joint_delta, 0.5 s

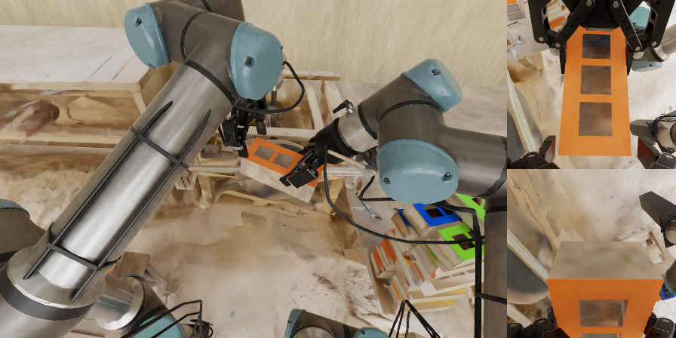R joints 76 -122 96 -71 -56 -77, 314 -38 485, 23 52 -82, -91 42 1, 82. L joints 51 -97 68 -64 -105 -104, 354 50 520, -13 -22 -97, -91 42 2, 88. Camera -71 37 896, 68 2 -73, 4 -100 1

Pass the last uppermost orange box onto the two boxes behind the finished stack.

R500500500500500500487 L526513464529498527500
